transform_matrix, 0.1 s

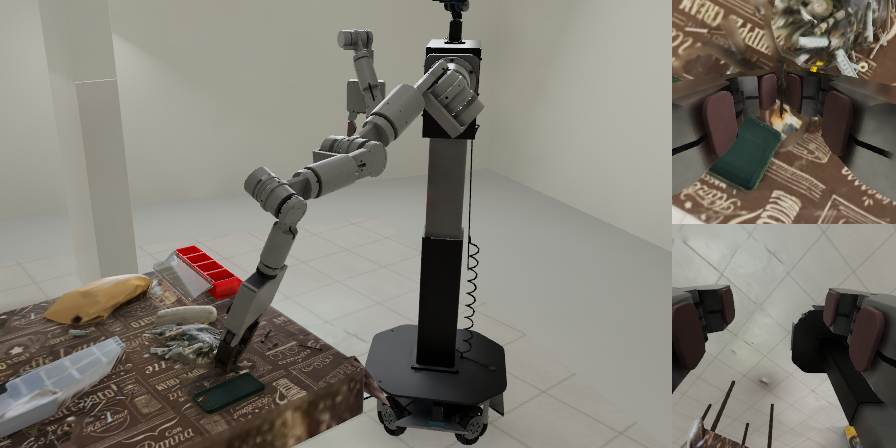R 353 -442 203, 0 2 -100, -100 3 0, 101. L 458 973 20, 41 -9 -91, -21 -98 0, 23. Base. Head 53 44. Camera -57 2255 864, 18 -92 -34, -98 -19 0
right matrix: -0.027 -1.000 -0.001 0.353 -0.999 0.027 0.017 -0.442 -0.017 0.002 -1.000 0.203; gripper: 0.101
left matrix: 0.888 -0.211 0.409 0.458 -0.190 -0.977 -0.092 0.973 0.419 0.004 -0.908 0.020; gripper: 0.023
base: 0.000 0.000 0.000
head: 0.930 0.766

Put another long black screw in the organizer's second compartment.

right matrix: -0.029 -1.000 -0.001 0.353 -0.999 0.029 0.016 -0.442 -0.016 0.002 -1.000 0.203
left matrix: 0.888 -0.213 0.408 0.457 -0.192 -0.977 -0.092 0.973 0.419 0.003 -0.908 0.018
